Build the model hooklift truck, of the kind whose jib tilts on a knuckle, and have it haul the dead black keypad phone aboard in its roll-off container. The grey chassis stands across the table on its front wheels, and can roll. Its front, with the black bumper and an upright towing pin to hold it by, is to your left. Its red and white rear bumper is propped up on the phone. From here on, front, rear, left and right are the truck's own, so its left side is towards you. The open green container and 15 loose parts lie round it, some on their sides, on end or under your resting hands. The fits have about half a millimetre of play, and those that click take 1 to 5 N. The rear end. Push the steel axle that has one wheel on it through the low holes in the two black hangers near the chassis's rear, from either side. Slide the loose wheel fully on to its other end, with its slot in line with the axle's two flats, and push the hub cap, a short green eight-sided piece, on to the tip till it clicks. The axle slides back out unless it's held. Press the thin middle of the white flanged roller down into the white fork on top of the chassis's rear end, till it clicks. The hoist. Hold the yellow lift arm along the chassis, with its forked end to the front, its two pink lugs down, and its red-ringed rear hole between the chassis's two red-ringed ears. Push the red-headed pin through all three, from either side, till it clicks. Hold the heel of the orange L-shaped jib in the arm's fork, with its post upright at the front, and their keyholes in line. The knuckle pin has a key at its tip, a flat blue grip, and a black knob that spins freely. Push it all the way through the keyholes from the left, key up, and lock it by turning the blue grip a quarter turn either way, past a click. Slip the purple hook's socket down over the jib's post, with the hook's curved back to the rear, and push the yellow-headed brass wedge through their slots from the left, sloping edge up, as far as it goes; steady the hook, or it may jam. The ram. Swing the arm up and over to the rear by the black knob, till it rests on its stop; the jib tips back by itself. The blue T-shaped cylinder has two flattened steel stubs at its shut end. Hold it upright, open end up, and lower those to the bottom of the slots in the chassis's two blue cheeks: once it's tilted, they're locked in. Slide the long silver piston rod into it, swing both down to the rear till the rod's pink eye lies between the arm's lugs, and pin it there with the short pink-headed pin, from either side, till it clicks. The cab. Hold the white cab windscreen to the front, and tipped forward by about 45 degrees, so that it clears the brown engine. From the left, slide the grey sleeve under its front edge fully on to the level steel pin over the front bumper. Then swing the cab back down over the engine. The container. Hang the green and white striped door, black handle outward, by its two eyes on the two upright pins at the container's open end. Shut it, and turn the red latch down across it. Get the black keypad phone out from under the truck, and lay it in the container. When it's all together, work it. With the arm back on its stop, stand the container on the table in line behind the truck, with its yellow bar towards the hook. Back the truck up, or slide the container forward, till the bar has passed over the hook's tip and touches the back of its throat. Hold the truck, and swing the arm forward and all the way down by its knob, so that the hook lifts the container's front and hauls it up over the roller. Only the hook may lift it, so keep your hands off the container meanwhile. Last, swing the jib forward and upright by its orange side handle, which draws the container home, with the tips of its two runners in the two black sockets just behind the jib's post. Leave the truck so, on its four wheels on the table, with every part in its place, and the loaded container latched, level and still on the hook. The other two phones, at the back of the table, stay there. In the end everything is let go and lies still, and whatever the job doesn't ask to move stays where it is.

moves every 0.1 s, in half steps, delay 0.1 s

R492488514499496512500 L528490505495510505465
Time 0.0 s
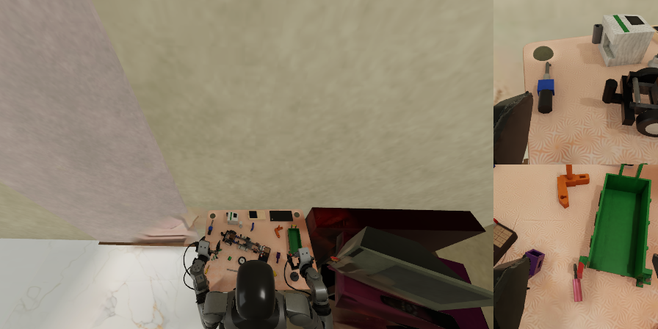C550 R567759321480561577597503523080e577739248 L460762339524530592597497476073e467754256

R484478529498490524500 L555480511491522512465
R483482524496490524500 L556480509491520512479
R484484522493490525500 L564486503489524511500
R482478528492488529500 L571490496486526513500
R486480523494490523500e524482535 L557492497489522511500
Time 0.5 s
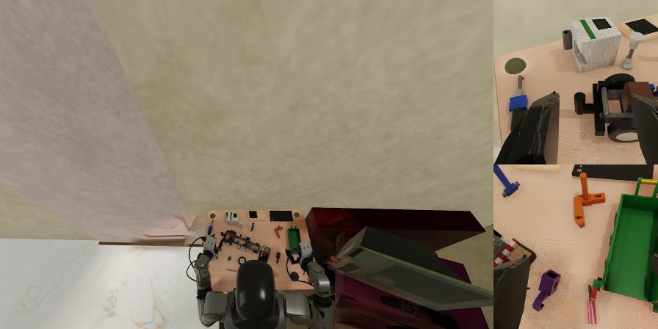C550 R564754328465557574594519530080e580739255 L472758341536538585592503460045e464753260

R484482522493488525500e524478533 L560494491489524511500
R478476529494486531500 L569494490489528511500
R480476528495488528500 L556494492491522510500
R483478526493488527500 L559500487489524510500
R480476530490486528500 L566500485489528511500
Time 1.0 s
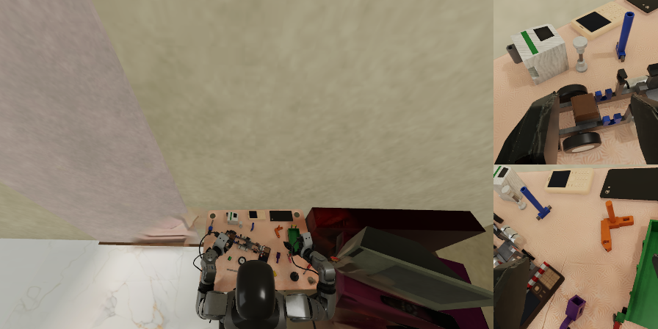C550 R560749335447551568584539537080e584735266 L488756339550547573580507441045e460752269

R483478524494488523500e516474533 L553500487491522510500
R484480522492488523500e516470531 L556504484492522508500
R480472528493488527500 L563502482491526510500
R482472528494490523500 L554500485494524509500
R492486512496494514500 L555506480494524509500
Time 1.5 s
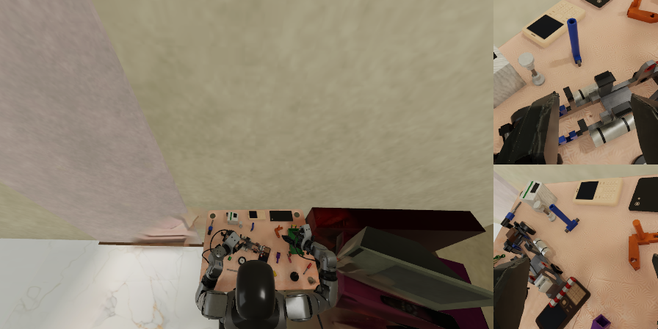C550 R557745341434545561574554541080e585731273 L500755336559554560567508426045e459750276

R498494501 L564508476492528508500
R499492502 L555504482494524507500
R501490502 L556508478492526506500
R501490502e509488496 L563512474492530506500
R501490502e510486494 L556508478492526506500
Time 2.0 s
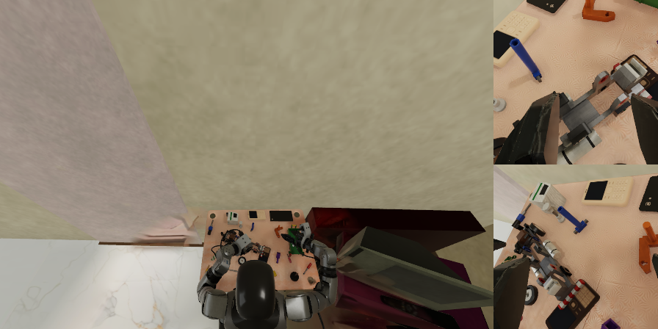C550 R556746341433545559573555541080e586730274 L513756331567559545549509414045e461748283

R498490501 L557512474493526504500
R498494501 L562512469493528504500
L557510474495524503500
L557510472495526503500
L563512467495530503500
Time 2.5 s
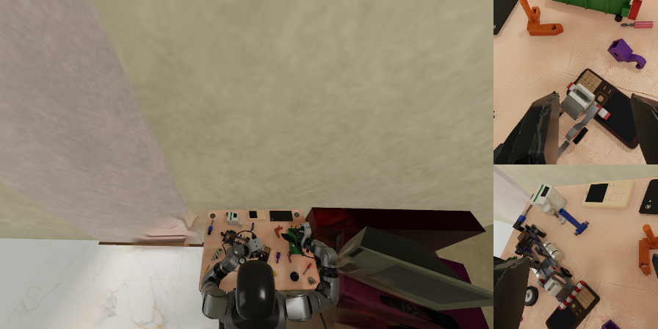C550 R556745341432544559572556541080e587729274 L527758324573563526528507404045e466747289

L557510472496528501500
L558512468496528501500
L563514465496528501500
L560510469496526499500
L559514466496526499500
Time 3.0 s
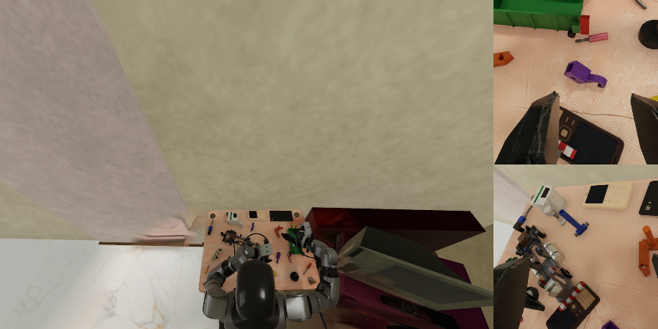C550 R556744341432544559572556541080e587729274 L541761316577564507506503400045e473746292

L562516461497528497500
L560514462499528498500
L556516461499528498500
L553516465499526498500
L549514465497522497500
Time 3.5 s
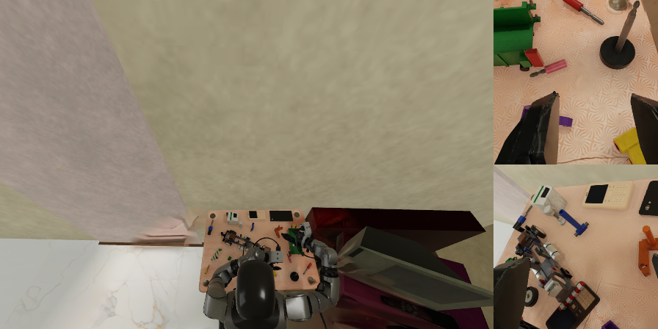C550 R556744341432544559572556541080e587729274 L553766307577562490486502401045e479746293

L540510474497518497500
L530508479499514498500
L524506482499510498500
L521502485499508496500
L518500488499506496500
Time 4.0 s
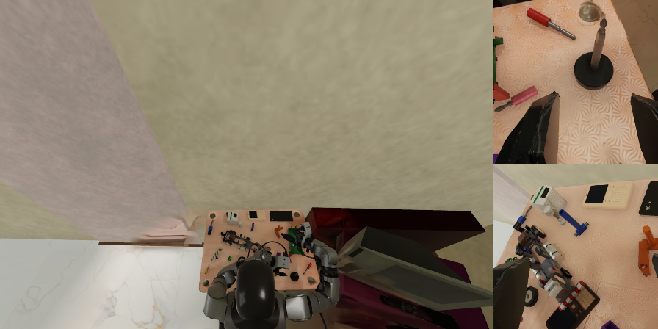C550 R556744341432544559572556541080e587729274 L558768302577562482477501403045e483745293

L517500490
L515500490499504498500
L515500490499504498500
L515500492501504498500
L512498495
